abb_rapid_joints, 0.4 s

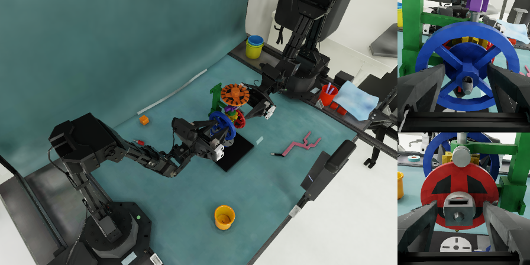R joints 0 8 62 -1 -70 -4, -5 -58 153, -2 100 0, 100 2 9, 44. L joints -2 4 60 -3 -64 -7, -7 47 169, 1 -100 0, -99 -1 14, 43. Camera -332 450 824, 43 -42 -80, -69 -72 0
T_ROB_R: MoveAbsJ [0.3,8.0,62.3,-1.2,-70.4,-4.5], vmax, fine, tool0;
T_ROB_R: g_MoveTo 43.8;
T_ROB_L: MoveAbsJ [-1.9,4.1,60.0,-3.0,-64.2,-7.0], vmax, fine, tool0;
T_ROB_L: g_MoveTo 42.5;

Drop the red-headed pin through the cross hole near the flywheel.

T_ROB_R: MoveAbsJ [0.4,5.7,66.8,-1.0,-72.5,-4.7], vmax, fine, tool0;
T_ROB_R: g_MoveTo 45.6;
T_ROB_L: MoveAbsJ [-1.7,0.7,65.7,-2.7,-66.5,-7.3], vmax, fine, tool0;
T_ROB_L: g_MoveTo 46.2;
